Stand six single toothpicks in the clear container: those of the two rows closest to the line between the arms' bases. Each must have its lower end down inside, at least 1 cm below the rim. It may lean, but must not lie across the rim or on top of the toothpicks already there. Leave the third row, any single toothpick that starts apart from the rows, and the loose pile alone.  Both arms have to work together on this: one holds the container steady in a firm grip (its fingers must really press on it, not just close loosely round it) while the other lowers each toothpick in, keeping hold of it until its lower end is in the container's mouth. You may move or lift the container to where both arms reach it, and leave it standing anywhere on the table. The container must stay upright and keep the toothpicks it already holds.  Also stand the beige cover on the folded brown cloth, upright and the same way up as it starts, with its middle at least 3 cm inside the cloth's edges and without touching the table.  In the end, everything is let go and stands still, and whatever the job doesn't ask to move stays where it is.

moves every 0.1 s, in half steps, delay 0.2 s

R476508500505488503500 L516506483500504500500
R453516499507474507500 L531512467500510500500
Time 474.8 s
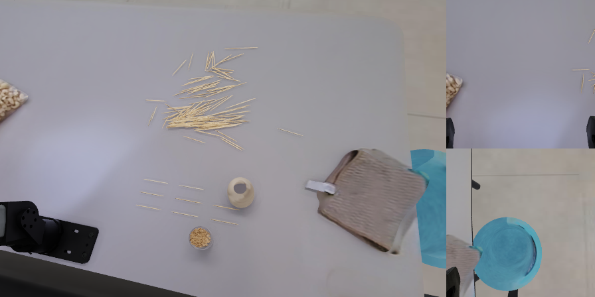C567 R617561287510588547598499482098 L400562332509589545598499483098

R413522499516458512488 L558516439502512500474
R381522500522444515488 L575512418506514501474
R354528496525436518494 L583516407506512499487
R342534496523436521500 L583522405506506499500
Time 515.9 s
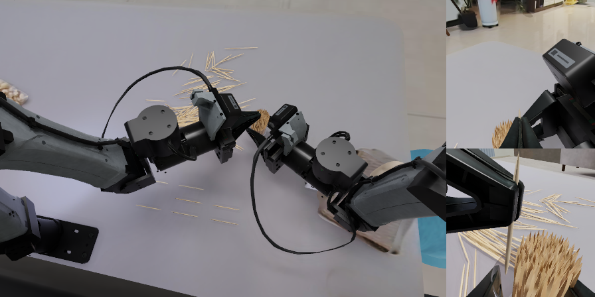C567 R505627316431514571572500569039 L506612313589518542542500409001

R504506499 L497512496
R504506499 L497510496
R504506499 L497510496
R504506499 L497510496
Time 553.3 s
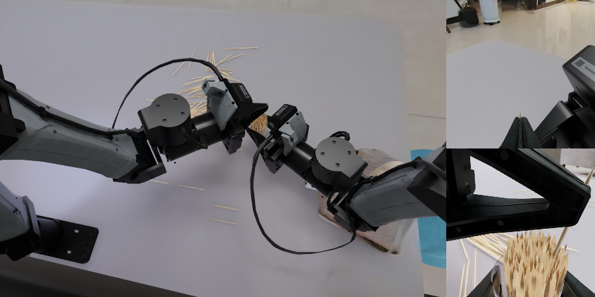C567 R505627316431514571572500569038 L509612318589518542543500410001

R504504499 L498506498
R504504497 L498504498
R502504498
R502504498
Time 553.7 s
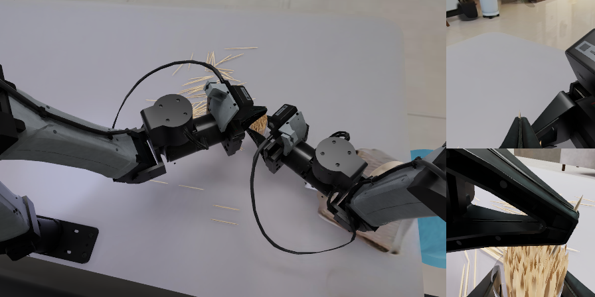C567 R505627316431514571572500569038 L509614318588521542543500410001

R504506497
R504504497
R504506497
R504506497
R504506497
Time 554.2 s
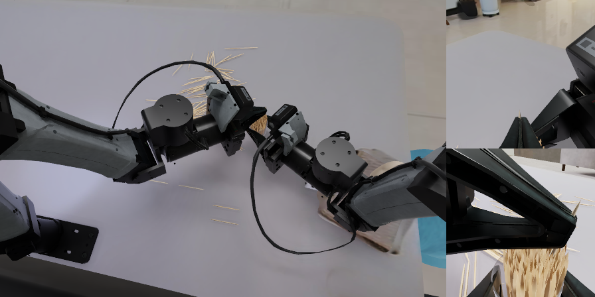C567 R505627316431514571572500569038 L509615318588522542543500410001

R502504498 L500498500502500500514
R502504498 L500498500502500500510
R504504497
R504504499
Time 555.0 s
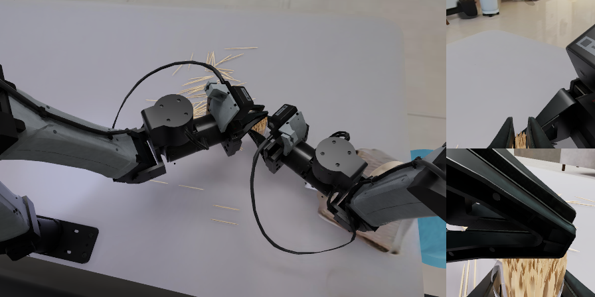C567 R505627316431514571572500569038 L509615318588522542543500410012

R504504499 L469458484500500500500
R504504499 L452456475497500507500
R502504498 L439464461492502517500
R502504498 L432476450492504526500
R502504498 L452488438493512533509
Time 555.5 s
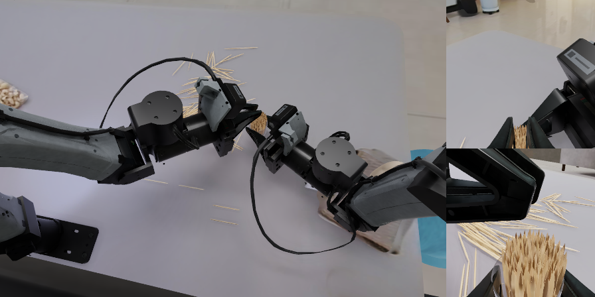C567 R505627316431514571572500569038 L504610315587526542543500410012

R502504498 L474496433494516541509
R502504498 L498512421494526552505
R504504497 L516500421498532553500
R504504497 L522492420500538555500
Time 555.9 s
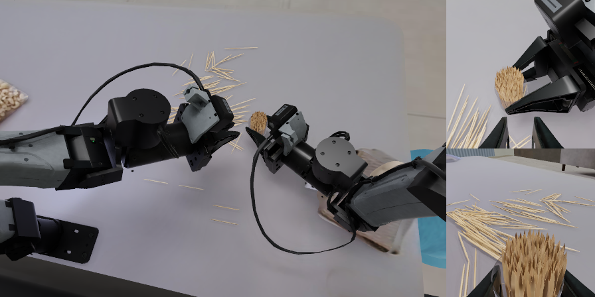C567 R505627316431514571572500569038 L494615304575559531536502407020

R504504497 L520498416501542559500
R504504497 L512524415500544567500
R504506497 L501548415499546573500
R504504497 L497556424498544569500
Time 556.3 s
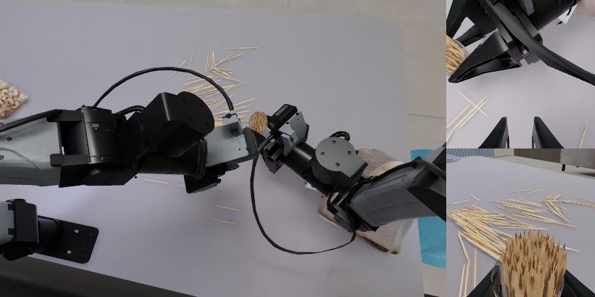C567 R505627316431514571572500569038 L494616291555582514517506402020

R504504497 L498558432499542563500
R502504498 L508558448499536549500
R502504498 L516560459500532538500
R504504497 L511554476502520524500
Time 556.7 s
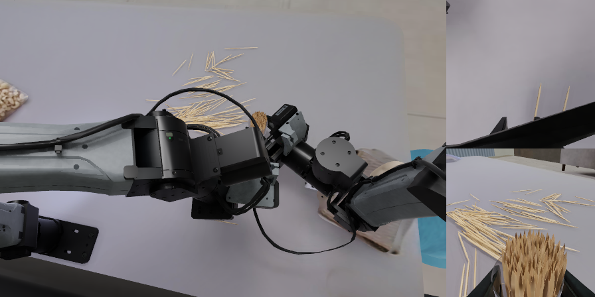C567 R505627316431514571572500569038 L492626277513599500490501401020

R504504497 L500548488503512518500
R504504497 L493536493502508514500
R504506497 L493532497502506512500
R504504497 L497522496501506508500
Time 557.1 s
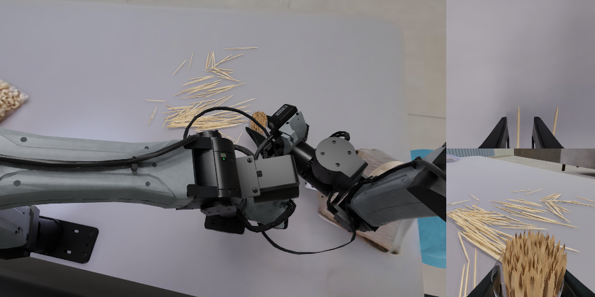C567 R505627316431514571572500569038 L493634274502600498483499402020

R504506497 L495518497501504508500
R502504498 L495518497501504508500
R502504498 L495518497503504506500
R504504497 L495518497503504506500
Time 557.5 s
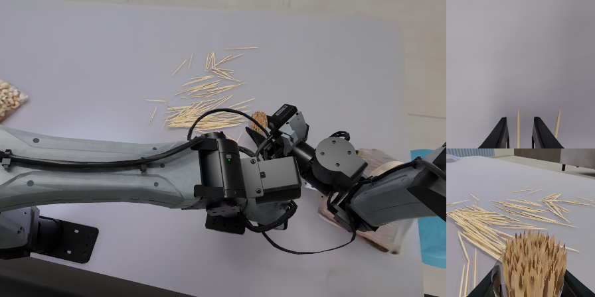C567 R505627316431514571572500569038 L493634274501600498482498402020

R504504499 L493518497501504506500
R504504497 L493518497501504506500
R502504498 L493518495503504506500
R502504498 L493518497503502506500
R504504497 L493518497503502506500
R504504497 L493520495501502506500
R504506497 L493518495501502506500
R504506497 L493518495503502506500
R504506497 L493520497503502506500
R502506498 L493518497503502506500
R502504498 L493518495501502506500
R504504497 L493520497501502506500
R504504497 L493518497503502506500
R504504497 L493518497503502506500
R502504498 L493520497503502506500
R502504498 L493520495501502506500
R504504497 L493518495501502506500
R504504499 L493518495501502506500
R504506497 L493518497503502506500
R502504498 L493518497503502506500
R502504498 L493518497503502506495
R502504498 L493520495501502506495
R502504498 L493518495501502506495
R504504497 L493518495501502506495
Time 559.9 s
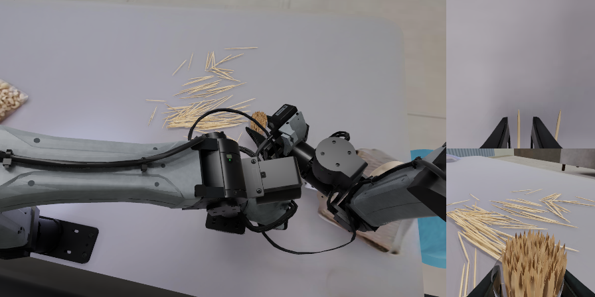C567 R505627316431514571572500569038 L493635274501600499482499402017

R504504499 L493518495501502506495
R504504497 L493518495501502506495
R502504498 L493518495501502506495
R502504498 L493518495501502506495
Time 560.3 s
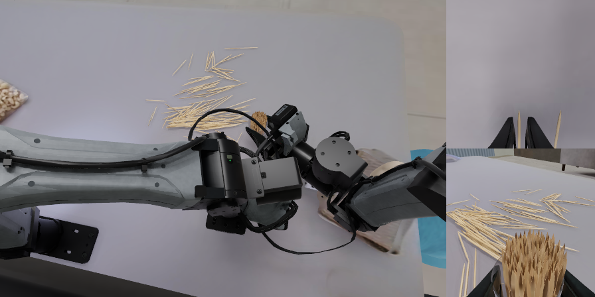C567 R505627316431514571572500569038 L493635274501600499481499402008

R504504497 L491518495501502506500
R504506497 L491518495501502506500
R502504498 L491518495501502506500
R502504498 L491518495501502506500
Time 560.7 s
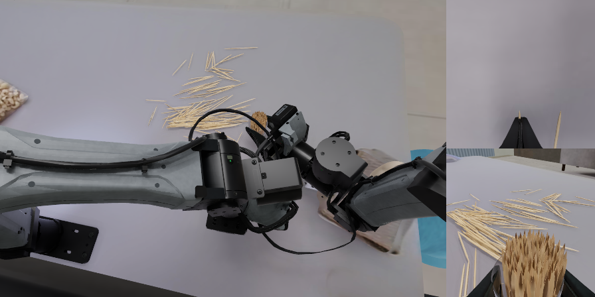C567 R505627316431514571572500569038 L493635274501600499481499402001

R504504497 L491518495499502506500
R504504499 L491518495499502506500
R504504497 L491518495499502506500
R502504498 L491518497501502506500
R502504498 L491518497501502506500
R502504498 L491518497501502506500
R502504498 L491518495499502506500
R504504497 L491518495499502506500
R504504499 L495504497500502502505
R504506497 L500490498502502498505
R502506498 L504468501502500490505
R502506498 L509448505503498481505
R502504498 L519424517505492463505
R502504498 L525406529506486448500
R502504498 L526400541507480438500
R504504497 L520408556505472437500
R504504497 L510420565502468435500
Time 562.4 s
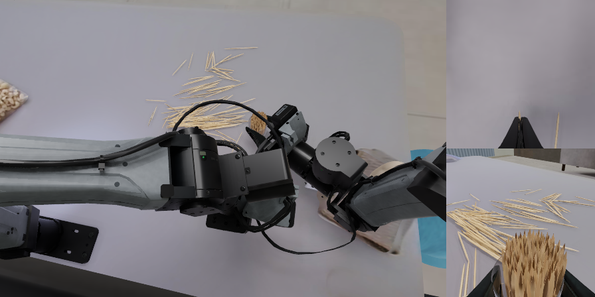C567 R505627316431514571572500569038 L499626276523597502483506402002

R504506497 L504430568502466435500
R502504498 L494434570502466435500
R502504498 L488436571500468435500
R504504499 L478436572500468435500
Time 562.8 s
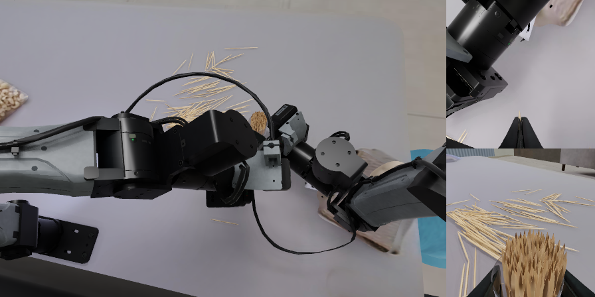C567 R505627316431514571572500569038 L505613286560579513502514401002

R504504499 L472438571500470435500
R502504498 L465448564499474439500
R502504498 L462460558498476444500
R502504498 L466472554497480452500
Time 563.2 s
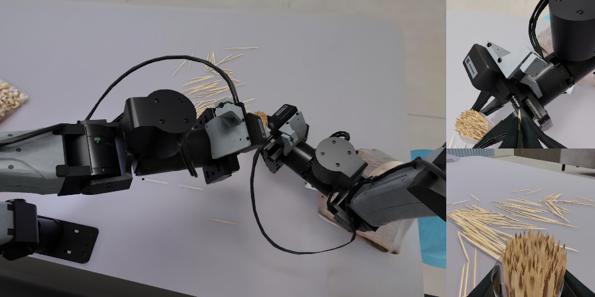C567 R505627316431514571572500569038 L505602298584547528524513404002

R502504498 L473482551497484456500
R502504498 L494504554497488466500
R502504498 L510528555494490475500
R502504498 L519538548495494482500
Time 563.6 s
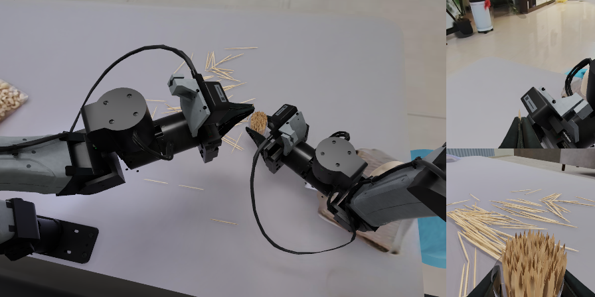C567 R505627316431514571572500569038 L503592310591511540540505408002

R504504497 L526532539498496484500
R504504497 L531518532500498486500
R504504497 L532510526500500490500
R504504497 L524506523
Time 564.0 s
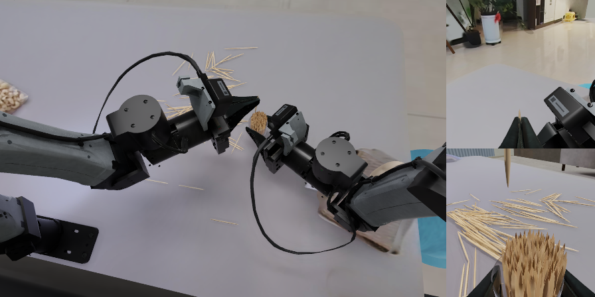C567 R505627316431514571572500569038 L506600315590505543543502410002

R502504498 L519502519
R502504498 L511492517
R502504498 L506488513
R504504497 L504484512
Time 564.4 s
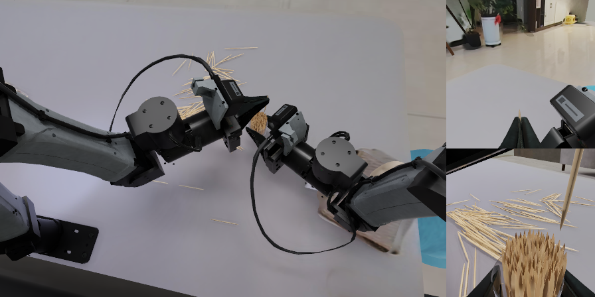C567 R505627316431514571572500569038 L510604317590504543543501410002

R504504497 L503484510
R504504499 L501486510
R502504498 L501486510
R502504498 L501486510
R502504498 L501486510
R502504498 L501486510
R502504498 L501486510
R504504497 L501488510
R504504499 L501486510
R504504497 L503488506
R502504498 L503490504
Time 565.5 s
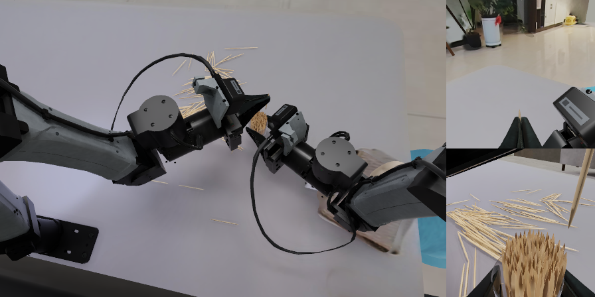C567 R505627316431514571572500569038 L510603318590503543543501410002

R502504498 L503490504
R502504498 L503490504
R502504498 L503490504
R502504498 L503490504
R502504498 L503492504
R502504498 L501494504
R504504499 L500498502
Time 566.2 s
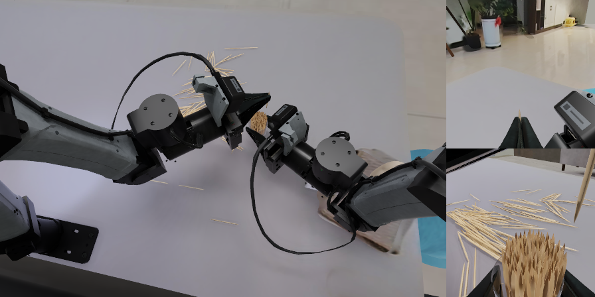C567 R505627316431514571572500569038 L510603318590502543543500410002

R502504498
R502504498
R502504498 L500512500497500505500
R502504498 L500526500495500509500
R502504498 L498542498492500515500
R504504499 L498552498491500520500
R504504499 L495550497491500520500
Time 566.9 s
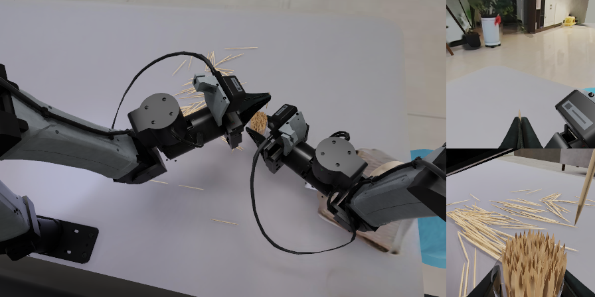C567 R505627316431514571572500569038 L510605318590505543543500410002

R502504498 L493546497491500520500
R502504498 L495536497492500515500
R502504498 L495526497496500511500
R502504498 L498514498497500507500
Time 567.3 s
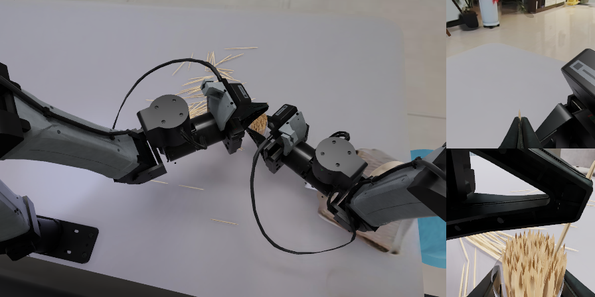C567 R505627316431514571572500569038 L510612318589517542543500410002

R502504498 L498512498
R502504498 L498508498
R502504498 L498504498
R502504498 L498504498
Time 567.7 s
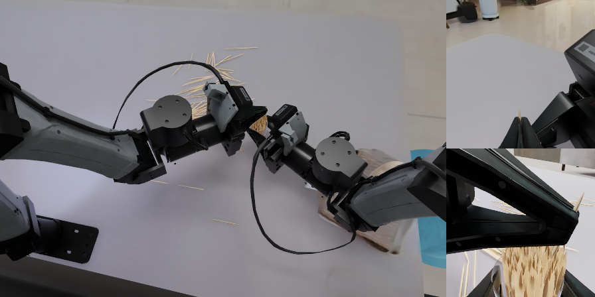C567 R505627316431514571572500569038 L509614318589520542543500410002

R502504498 L498504498
R502504498 L498504498
R502504498 L498504498
R502504498
R502504498
R502504498
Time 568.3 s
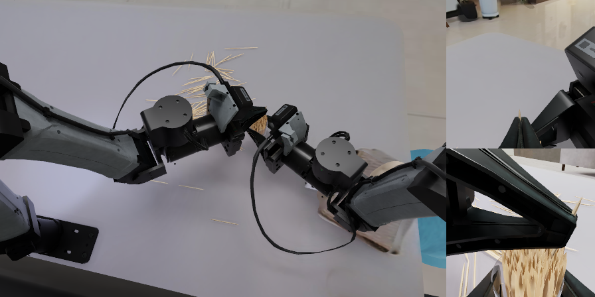C567 R505627316431514571572500569038 L509615318588521542543500410002

R502504498
R502504498
R504504499 L500500500500500500509
R504504497 L500500498500500500509
R502504498 L500498500500500500505
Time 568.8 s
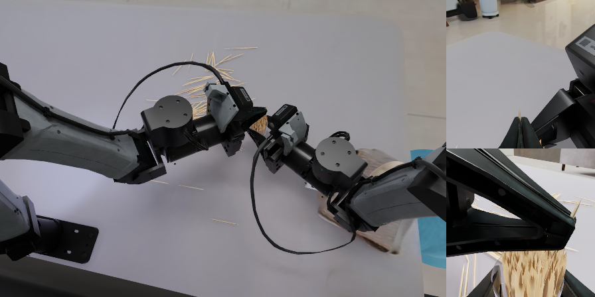C567 R505627316431514571572500569038 L509615318588521542543500410006

R502504498
R502504498
R502504498
R502504498 L493480497501500496500
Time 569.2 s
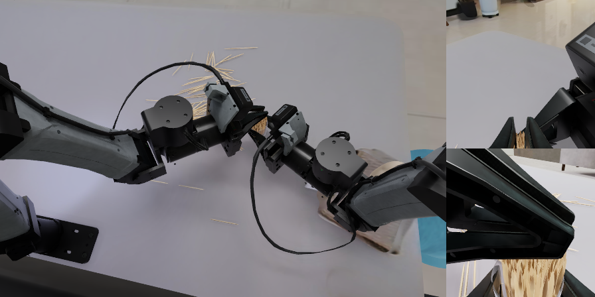C567 R505627316431514571572500569038 L509615318588521542543500410010

R502504498 L487464492503500493500
R502504498 L469456484500500500500
R502504498 L452456475497500507500
R504504499 L441466460494502517500
R504504499 L436476449491504524500
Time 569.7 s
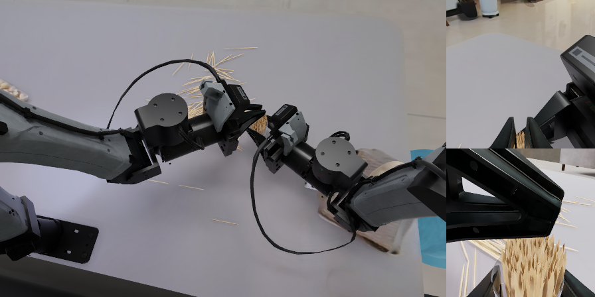C567 R505627316431514571572500569038 L506611316588524542543499410010

R502504498 L456488434491512534510
R501504496 L479494424492518540510
R502504498 L502506409495528549506
R502504498 L521496408498534551500
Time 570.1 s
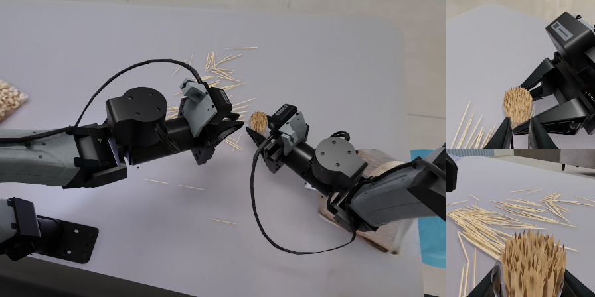C567 R505627316431514571572500569038 L496611309582545537541499409017

R502504498 L522492404500540553500
R502504498 L520498402500542557500
R502504498 L511520401501546563500
R502504498 L502544403501548571500
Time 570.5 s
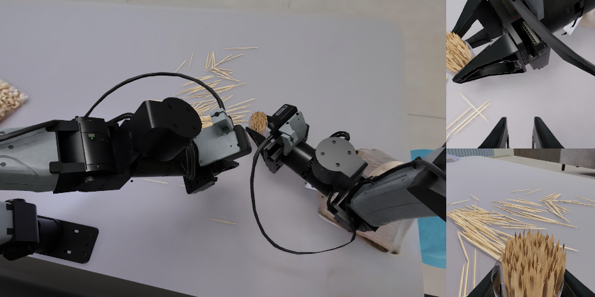C567 R505627316431514571572500569038 L494616292563576517523503403020

R504504499 L493558412502546568500
R504504497 L494558420502544564500
R502504498 L503560437503536550500
R502504498 L515562451504532538500
